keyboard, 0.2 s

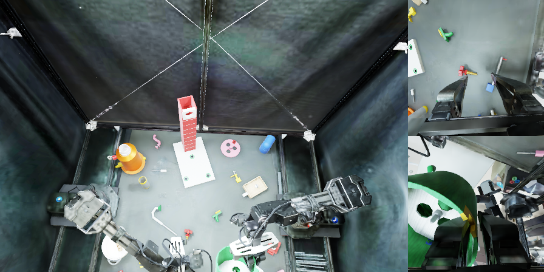R 188 904 -20, 1 80 -60, 95 17 24, 4. L -25 1150 39, 41 87 27, 9 26 -96, 55. Camera 1226, 4 90 44, 100 -4 0

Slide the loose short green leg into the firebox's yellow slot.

R> x4 L> d13 f2 w12 k1 q3 l1
